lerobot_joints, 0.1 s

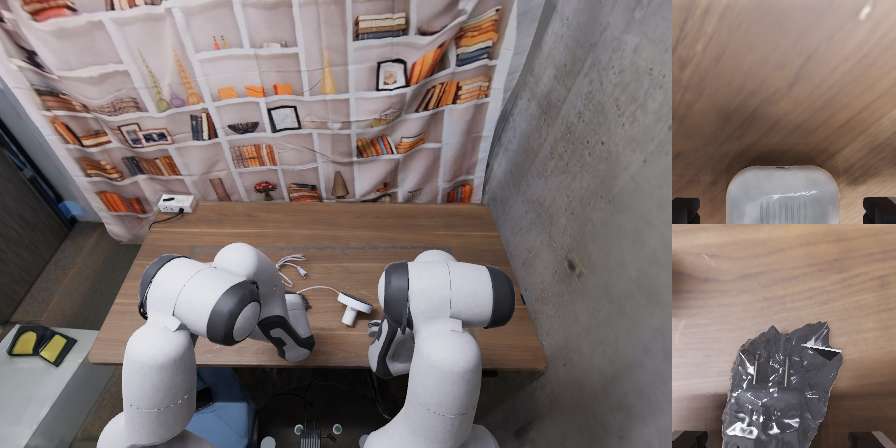R joints 3 21 -10 -161 -16 192 63, 377 -275 39, 17 -2 -99, -14 -99 0, 68. L joints -22 26 -6 -137 -134 168 23, 396 60 34, 28 -37 -89, 80 61 0, 78. Camera -130 -68 1141, 67 0 -74, 0 -100 0
{"right_j1.pos": 3.2, "right_j2.pos": 21.3, "right_j3.pos": -10.1, "right_j4.pos": -161.1, "right_j5.pos": -16.3, "right_j6.pos": 192.2, "right_j7.pos": 63.3, "right_grip.pos": 88, "left_j1.pos": -22.3, "left_j2.pos": 26.2, "left_j3.pos": -6.1, "left_j4.pos": -137.2, "left_j5.pos": -133.7, "left_j6.pos": 168.0, "left_j7.pos": 23.1, "left_grip.pos": 100}

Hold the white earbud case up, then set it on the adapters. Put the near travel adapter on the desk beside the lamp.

{"right_j1.pos": 4.7, "right_j2.pos": 26.5, "right_j3.pos": -10.2, "right_j4.pos": -158.0, "right_j5.pos": -14.7, "right_j6.pos": 194.8, "right_j7.pos": 64.3, "right_grip.pos": 89, "left_j1.pos": -22.7, "left_j2.pos": 29.0, "left_j3.pos": -5.3, "left_j4.pos": -135.3, "left_j5.pos": -134.4, "left_j6.pos": 166.6, "left_j7.pos": 24.2, "left_grip.pos": 100}
